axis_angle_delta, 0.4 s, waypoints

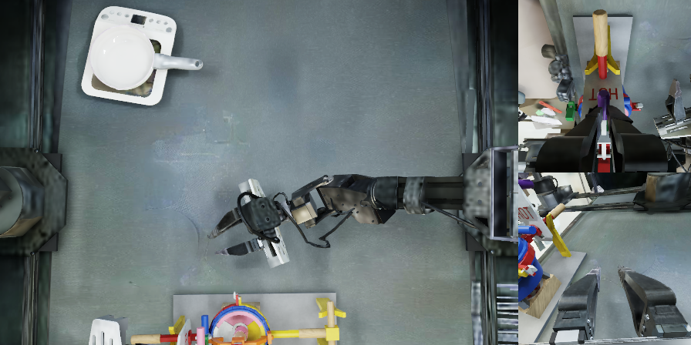R -75 76 71, -39 88 -25, 92 36 -17, 22. L -223 156 186, 1 -50 -87, 100 1 0, 3. Camera 0 7 849, 7 0 -100, 0 -100 0

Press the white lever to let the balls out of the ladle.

right position: -0.1 0.4 1.1; rotation: 1.00 0.00 0.09 0.9; gripper: 2.0
left position: 0.0 0.0 0.0; rotation: -0.23 -0.11 0.97 0.2; gripper: 0.2
